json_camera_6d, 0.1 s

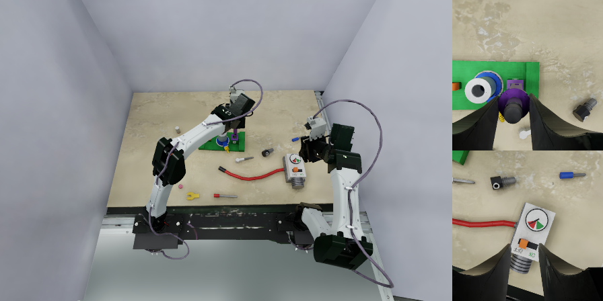R 313 3 852, -26 -26 93, 93 -31 17, 30. L 43 -131 970, 8 -30 95, 100 5 -7, 34. Camera 966, -1 -48 -88
{"right": {"position": [0.313, 0.003, 0.852], "rotation": [-0.246, -0.914, -0.321, 0.934, -0.312, 0.173], "gripper": 0.030}, "left": {"position": [0.043, -0.131, 0.970], "rotation": [0.025, -0.953, -0.301, 0.997, 0.047, -0.065], "gripper": 0.034}}

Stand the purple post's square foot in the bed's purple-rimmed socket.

{"right": {"position": [0.313, 0.003, 0.852], "rotation": [-0.246, -0.915, -0.321, 0.934, -0.312, 0.173], "gripper": 0.029}, "left": {"position": [0.041, -0.129, 0.971], "rotation": [0.032, -0.954, -0.299, 0.997, 0.051, -0.055], "gripper": 0.021}}
